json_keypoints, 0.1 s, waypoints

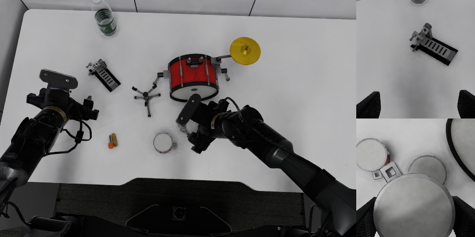R 284 -28 136, 20 33 -92, 89 -45 3, 67. L 334 308 168, 63 7 -77, -14 -97 -20, 75. Camera 100 16 864, 27 2 -96, 6 -100 0
{"right": {"points": [260.0, -67.7, 246.6, 245.5, -8.2, 134.7, 322.8, -47.1, 137.5]}, "left": {"points": [258.2, 299.1, 260.1, 327.7, 261.4, 158.0, 340.9, 353.6, 177.3]}}

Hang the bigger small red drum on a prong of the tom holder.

{"right": {"points": [273.1, -71.9, 275.7, 285.7, -20.0, 165.8, 324.7, -45.1, 168.2]}, "left": {"points": [259.7, 281.5, 244.0, 326.5, 237.4, 142.6, 348.3, 328.2, 162.5]}}
